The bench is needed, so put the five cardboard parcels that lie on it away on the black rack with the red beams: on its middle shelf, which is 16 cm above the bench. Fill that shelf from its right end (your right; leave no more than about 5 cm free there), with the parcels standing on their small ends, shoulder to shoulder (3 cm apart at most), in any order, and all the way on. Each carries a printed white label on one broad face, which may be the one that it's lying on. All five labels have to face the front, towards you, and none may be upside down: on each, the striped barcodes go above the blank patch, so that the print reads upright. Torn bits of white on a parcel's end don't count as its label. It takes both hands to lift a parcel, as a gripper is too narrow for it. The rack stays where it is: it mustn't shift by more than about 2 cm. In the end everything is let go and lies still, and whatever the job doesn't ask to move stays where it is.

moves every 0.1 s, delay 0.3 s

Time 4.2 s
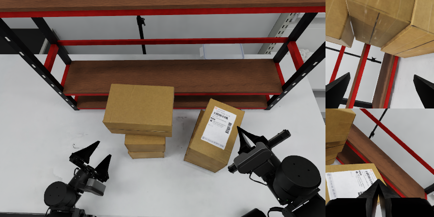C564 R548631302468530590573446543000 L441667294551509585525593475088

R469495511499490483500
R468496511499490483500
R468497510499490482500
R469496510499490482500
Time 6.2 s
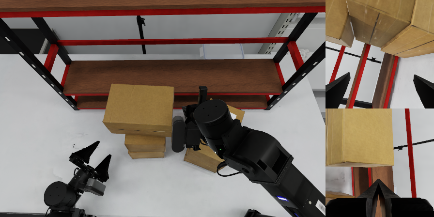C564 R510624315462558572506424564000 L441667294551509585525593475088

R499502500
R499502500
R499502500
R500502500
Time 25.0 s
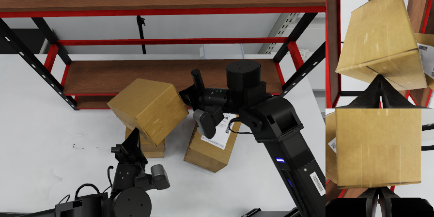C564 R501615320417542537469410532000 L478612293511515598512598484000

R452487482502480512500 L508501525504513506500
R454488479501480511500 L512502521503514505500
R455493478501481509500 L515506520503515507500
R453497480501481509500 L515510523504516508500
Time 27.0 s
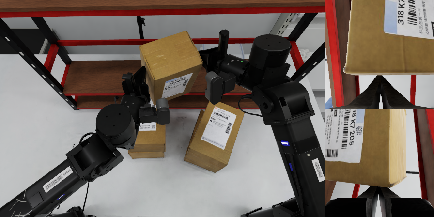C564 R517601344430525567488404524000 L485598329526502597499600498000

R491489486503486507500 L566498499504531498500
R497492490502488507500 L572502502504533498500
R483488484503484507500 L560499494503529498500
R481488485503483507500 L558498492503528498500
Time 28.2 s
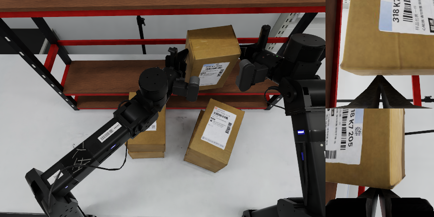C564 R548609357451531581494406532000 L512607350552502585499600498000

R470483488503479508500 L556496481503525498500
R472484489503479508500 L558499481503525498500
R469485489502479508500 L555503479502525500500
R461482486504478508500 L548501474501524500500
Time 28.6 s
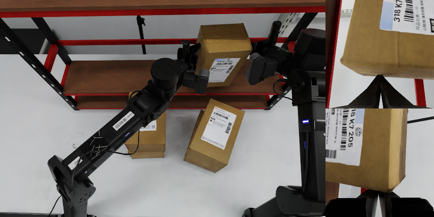C564 R558612363456535582497407538000 L523607357559500580500600500000

R459480485505477509500 L545500472501523500500
R459479486505477509500 L546499472502523499500
R460481486505478509500 L547502473502523499500
R459482486504478508500 L546504472501523500500
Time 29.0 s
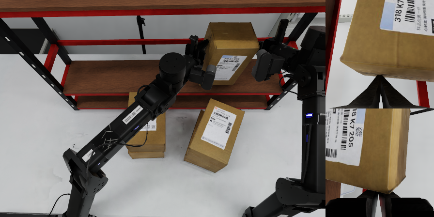C564 R564614365458538583498409541000 L528608360563500578500600500000

R458481486505478508500 L545503471501523500500
R458481486505478509500 L546503471501523501500
R458480487505478509500 L546503471501523500500
R456479486505477509500 L543504469501522500500
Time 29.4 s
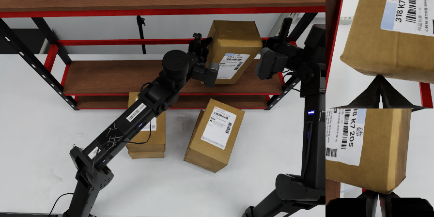C564 R567615366459539583499409542000 L531608362564498577501600501000

R453479484506477509500 L541504468501522500500
R452478484506477509500 L540503467501521500500
R452477484507477509500 L539503467501521500500
R451477483507477509500 L539503467501521500500
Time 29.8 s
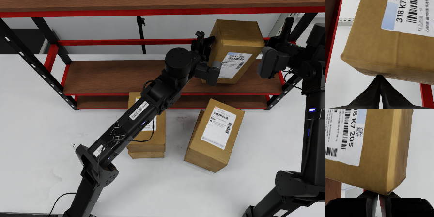C564 R569616367460540582500410544000 L533608363565498576501600501000

R451476484507477509500 L539503467501521500500
R452476484507477509500 L539502467501521500500
R452476483507477509500 L539503467501521500500
R451476483507477509500 L538502467501521500500
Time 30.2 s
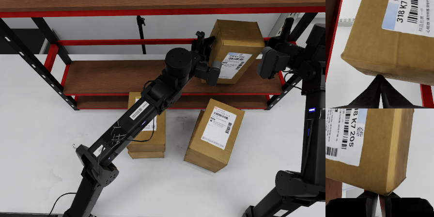C564 R569616367460540582500410544000 L533608363565498576501600501000

R452480482507477509500 L539512467500521501500
R452485480506477509500 L539522467500521501500
R460493485505480508500 L534529474499518502500
R467497492504484506500 L529532482497515503500
R479496498505489504500 L518521491497511503500
R492500503503495502500 L508515499497506503500
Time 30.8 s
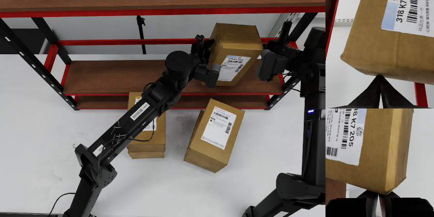C564 R569619367460542582500411546000 L533611363566499576501600501000

R493499502502496502500 L510514497497506503500
R506499499501499501500 L502512495497505503500
R518499497501501500500 L493510494498504502500
R518497485 L490510492496504502540
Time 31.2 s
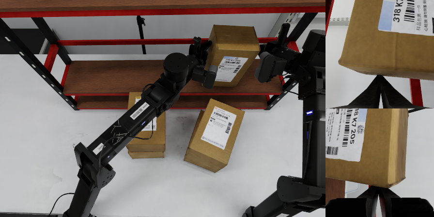C564 R568620367457539581500410543000 L532614365565499576501600501000

R511495472 L493506489494504500540
R503490465 L490504490493503499540
R503491465 L487507493492502500540
R495502474497500500500 L479512490488502500540
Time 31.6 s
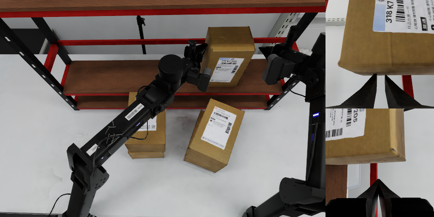C564 R573619363458538582501410543000 L528617363566503575498600497021

R484509481494499500500 L472515486484502500527
R484511489494500499500 L477511487486502500510
R482513488493501499500 L477511486485502500500
R477515486491502499500 L473516483483502500500
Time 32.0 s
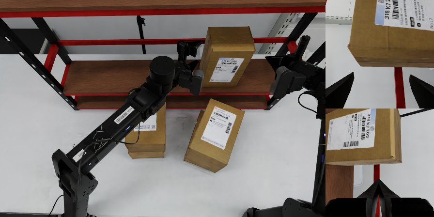C564 R573616352457538582500409542000 L523618359568509573499599488077

R478513487492502500500 L476514484484502500500
R478514487491502500500 L475512485485502499500
R474516487490502500500 L473516483483503500500
R475515488491502501500 L476515484484503500500
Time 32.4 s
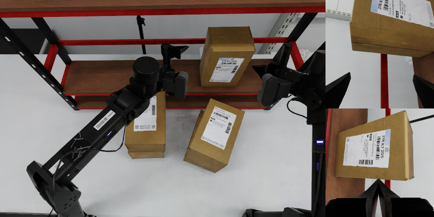C564 R564621347455545577498413550000 L512620354568522570499596470087

R476514488491503500500 L475513484484502500500
R474515488491503500500 L473515481483502500500
R475514489491502500500 L475514483484502500500
R475514490491503500500 L475513483484502499500
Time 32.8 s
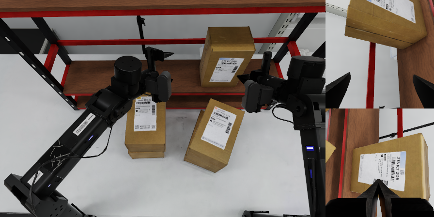C564 R552626341455554571498420560000 L500622348569534564500588453087

R472515490491503500500 L474515480483503499500
R475514491492502500500 L476514481484503499500
R475516491491503500500 L475514481484503499500
R473517490490503500500 L473515479482503499500
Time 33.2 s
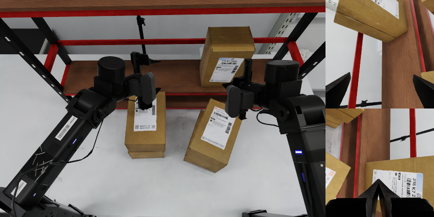C564 R543631337455561565498426568000 L491625343569544558500580439087

R474515491491502500500 L476513480484503499500
R475513491491502500500 L477513480484503499500
R472512491492503500500 L475513479484503499500
R474511491492502500500 L476511480485503499500
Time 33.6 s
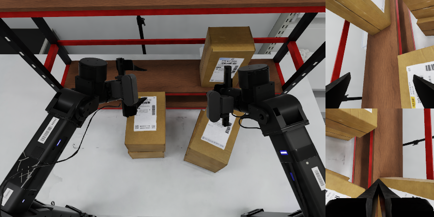C564 R531637332455568558498435576000 L480629338570553548501567425087

R474511492492503500500 L477510479485503498500
R474511492492503500500 L478511479485504498500
R474511492493502500500 L479511480486503498500
R486506496496502500500 L489507486491503498500
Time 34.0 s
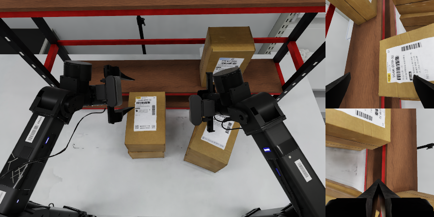C564 R518643328456576548497445584000 L469635332570562535501549413087

R489504497497502500500 L492507488492503498500
R488504498497502500500 L492508489492503498500
R487505497497501500500 L492508489492503498500
R490505498497502499500 L494505490493503498500
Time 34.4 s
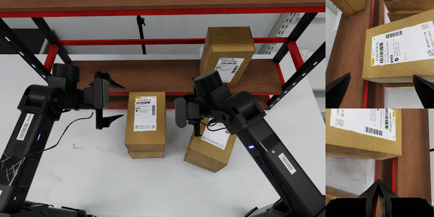C564 R510647325456579542498453588000 L461638327571565526500537407087

R492503498 L496503491494502497500
R493502499499502500500 L497503492495502497500
R494502499499501500500 L497503492496502497500
R494502500498501500500 L497504492495502498500
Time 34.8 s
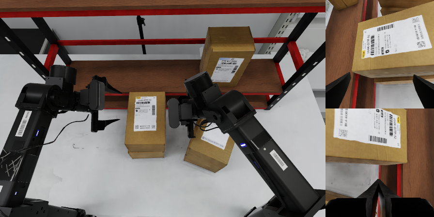C564 R506648323456581538498456590000 L458641325571567521499530405087

R493502499 L497504492495502498500
R495501499 L499503493495502497500
R498500500 L500500495497501497500
L502499496498501497500
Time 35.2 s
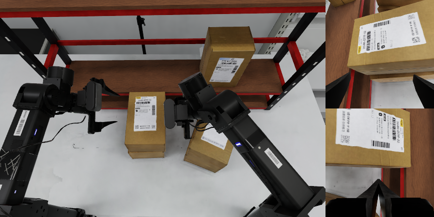C564 R503650322456582536498459591000 L455642323571568518499526403087

L502499496498502498500
L502499496498501498500
L502499496498501498500
L502499498
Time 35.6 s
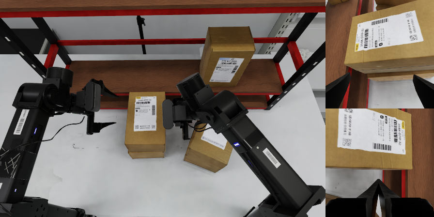C564 R502650322456583536498459591000 L455643322572568516499524403087

L501499498
hold
hold
hold
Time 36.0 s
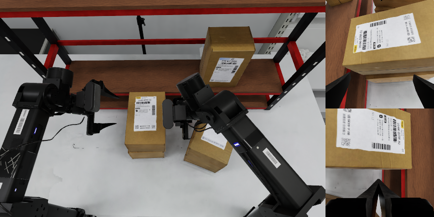C564 R502650322457582536499459591000 L455643322573567515499522403087

hold
R499505505502501500500 L501504503504501499460
R499508510504501500500 L502507505508501499460
R499509513506501500500 L503511509513501498460
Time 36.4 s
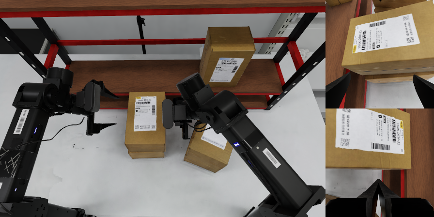C564 R502650322457582537499459591000 L455643321573567514499522402087

R499507514507501500500 L503512511517501498460
R499509515508501500500 L504514514519502498460
R498511516509500500500 L504515515521502498477
R497513515510500500500 L506516515521502498500
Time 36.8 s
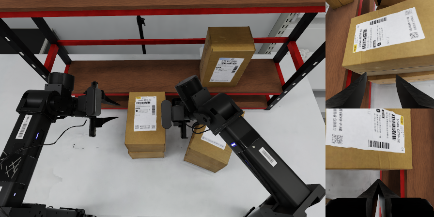C564 R502653324457581540500456590000 L456646322574565519498529404041

R495513513511500500500 L506516515522502498500
R494511509511499501500 L507516515522502497500
R494509507510499501500 L507515515521501497500
R495507507509499501500 L507512513519501498500
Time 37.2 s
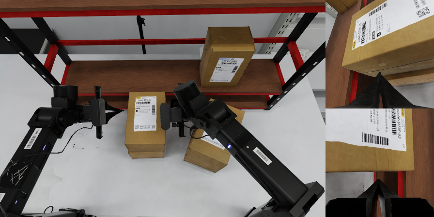C564 R501660330459577548500447585000 L457654327576556533497553415000

R494508506508499501500 L506509511516501498500
R486501501505496503500 L512502504510502498500
R477494497503494505500 L519497498504504497500
R469489492501491508500 L522493491502507495500
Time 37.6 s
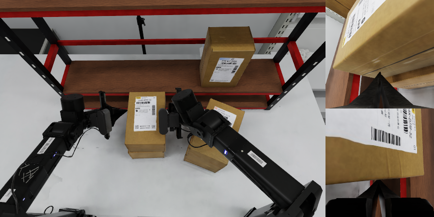C564 R499666332458572556500439579000 L459661330579545543497571430000

R457484486501486512500 L526490486501511493500
R459469485503486513500 L525475484504511494500
R461454484506486514500 L524460483506511494500
R461440491509485514500 L525445491509510495500
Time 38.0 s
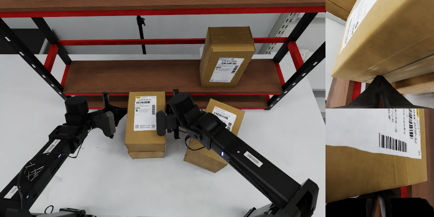C564 R497667333458570558499436577000 L462662331580541544497575434000

R461432499512485514500 L526438499511510495500
R460432506514484514500 L527438506512509496500
R459433513517483514500 L528437511515509496500
R459435496520484515500 L527439493519509496500
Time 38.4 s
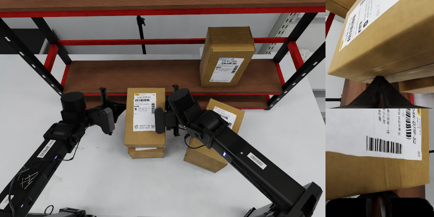C564 R497660333459568561499433574000 L462654332578541547498578437000

R459441474522484515500 L527448470520508497500
R460459465514483512500 L528471462510511496500
R460472461510483512500 L527485459507512496500
R461478454510483512500 L525492452507512496500
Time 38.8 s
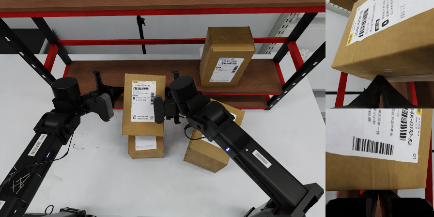C564 R497645341460559570498423564000 L462637339573537557498585448000

R463479449509483512500 L526492448506512496500
R465486449508483511500 L526497448505513496500
R465492448507483510500 L525502446505513496500
R466494458504483509500 L526503457502514496500
